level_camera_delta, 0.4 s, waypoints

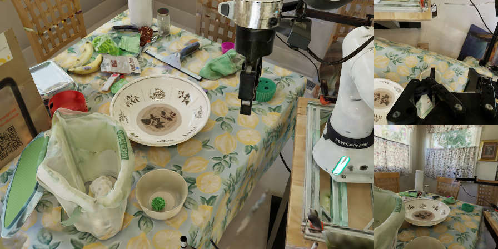R 133 567 605, 0 96 -28, -27 -27 -92, 66. Camera 977, 1 72 69, 100 -1 0

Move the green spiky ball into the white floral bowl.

R415649508503506503487
